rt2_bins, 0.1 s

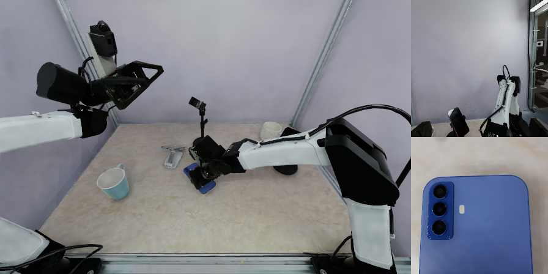R 294 25 58, 38 40 -83, 63 -77 -9, 72. L 274 125 460, -10 -95 28, -99 10 0, 91. Camera -84 1 575, 77 0 -64, 0 -100 0

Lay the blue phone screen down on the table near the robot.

0 127 130 124 126 129 128 110 128 128 128 128 128 128 1
